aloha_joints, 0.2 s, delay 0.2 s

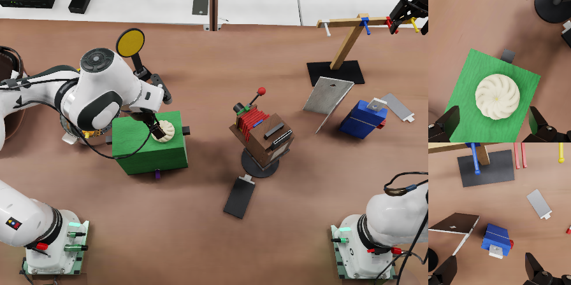R joints -2 1 -4 -93 -1 90 -4, 540 -588 430, -8 -1 -100, -2 -100 1, 90. L joints -29 -25 -21 -148 -15 136 20, 291 176 272, 10 -18 -98, -86 -52 0, 89. Camera -151 -7 1105, 42 0 -91, 2 -100 1
[-0.513, -0.437, -0.363, -2.586, -0.260, 2.369, 0.351, 1.00, -0.034, 0.023, -0.073, -1.629, -0.017, 1.564, -0.076, 1.00]

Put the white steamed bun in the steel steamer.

[-0.497, -0.372, -0.398, -2.610, -0.261, 2.461, 0.345, 1.00, -0.034, 0.023, -0.073, -1.629, -0.017, 1.564, -0.076, 1.00]
